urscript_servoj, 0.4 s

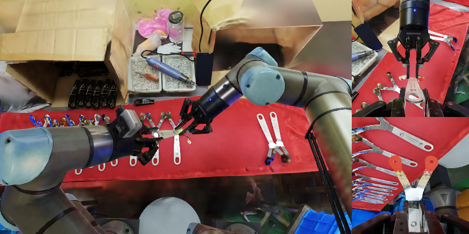R joints 78 -87 111 -73 -56 213, 364 -8 207, -42 66 -62, -85 -53 0, 19. L joints 50 -131 139 -135 -100 194, 320 63 289, 33 -52 -78, -84 -54 0, 27. Camera 177 -1 788, 37 2 -93, 2 -100 -1
servoj([1.3603, -1.5100, 1.9338, -1.2802, -0.9743, 3.7244]) # right
rq_move(201) # right
servoj([0.8646, -2.2930, 2.4304, -2.3621, -1.7473, 3.3859]) # left
rq_move(176) # left

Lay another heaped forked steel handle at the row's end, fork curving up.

rq_move(96) # right
servoj([0.8646, -2.2935, 2.4287, -2.3612, -1.7473, 3.3859]) # left
rq_move(255) # left
